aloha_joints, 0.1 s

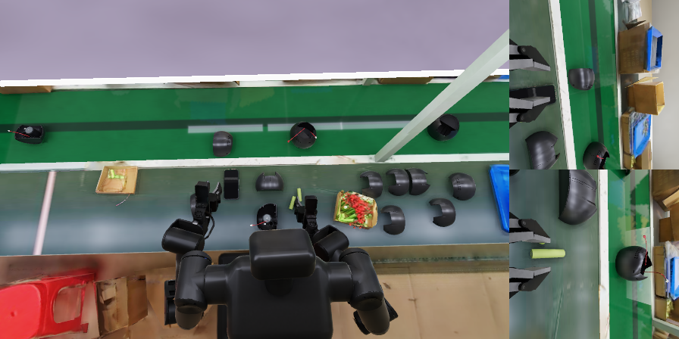R joints 30 -22 18 -131 -31 36 -35, 321 -161 62, 76 1 -65, 0 -100 -2, 36. L joints 22 14 11 -159 32 77 11, 355 223 218, 80 -12 -59, -14 -99 2, 38. Camera 48 57 1369, 31 0 -95, -2 -100 0
[0.392, 0.236, 0.198, -2.769, 0.551, 1.345, 0.191, 0.35, 0.518, -0.390, 0.307, -2.288, -0.533, 0.627, -0.612, 0.34]

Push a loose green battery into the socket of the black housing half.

[0.392, 0.236, 0.198, -2.769, 0.551, 1.345, 0.191, 0.35, 0.512, -0.404, 0.324, -2.266, -0.510, 0.607, -0.598, 0.35]
